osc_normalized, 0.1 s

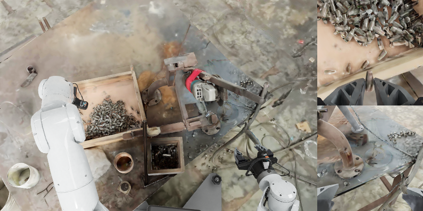R 350 -297 166, 77 25 -59, 28 -96 -4, 79. L 454 425 117, 9 -1 -100, -99 6 -9, 9. Camera 64 46 1267, 37 2 -93, 11 -99 2

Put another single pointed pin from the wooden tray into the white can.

[0.000, 0.000, 0.000, 0.000, 0.000, 0.000, -1.00, -0.030, 0.031, -0.003, 0.003, 0.015, 0.017, 1.00]
